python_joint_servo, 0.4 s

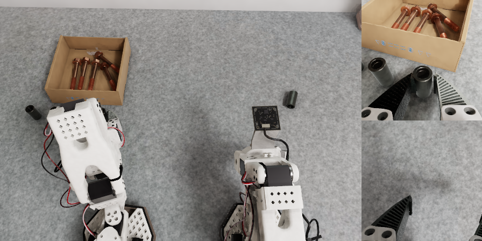R joints -7 -102 91 73 -89, 119 -118 45, 48 3 -88, 2 -100 -2, 69. L joints -23 34 74 -82 -87, 209 169 28, 85 26 -45, 29 -96 1, 19. Camera -64 5 566, 44 2 -90, 1 -100 -2
right.servo_j([-0.115, -1.777, 1.590, 1.276, -1.561])
right.gripper.move(0.069)
left.servo_j([-0.406, 0.601, 1.294, -1.433, -1.515])
left.gripper.move(0.019)

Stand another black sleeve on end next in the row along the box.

right.servo_j([-0.109, -1.719, 1.566, 1.241, -1.498])
right.gripper.move(0.028)
left.servo_j([-0.410, 0.630, 1.277, -1.439, -1.512])
left.gripper.move(0.030)
